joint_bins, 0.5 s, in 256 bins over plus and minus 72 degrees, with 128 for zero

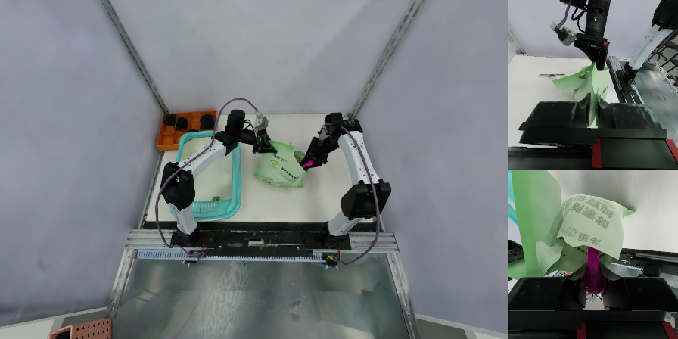R joints 4 94 94 -83 -27 27, 274 -194 231, 9 47 -88, -35 -81 -47, 20. L joints -31 106 88 -2 68 9, 323 -66 278, -16 -98 -13, -98 14 17, 10. Camera -162 -7 970, 49 3 -87, 2 -100 -3

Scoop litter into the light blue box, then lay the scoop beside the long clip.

127 127 126 129 128 132 0 128 128 128 128 128 129 1
